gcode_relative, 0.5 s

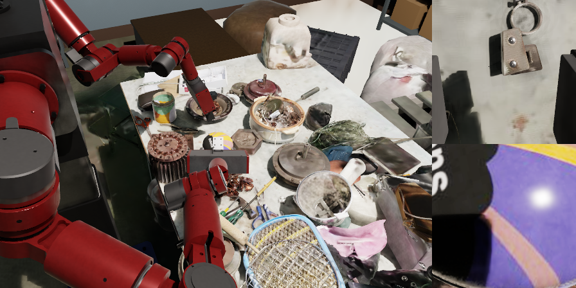R 415 -175 169, 34 76 -55, 91 -41 0, 78. L 490 77 105, 29 -7 -96, -4 -100 6, 34. Camera 131 -800 849, 30 67 -68, 91 -41 0

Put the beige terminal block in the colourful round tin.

T1 G91 G1 X0.0 Y0.0 Z0.0 A0.0 B0.0 C0.0 S75.3
T2 G91 G1 X4.0 Y-4.9 Z-3.0 A-0.5 B-0.9 C4.9 S33.9
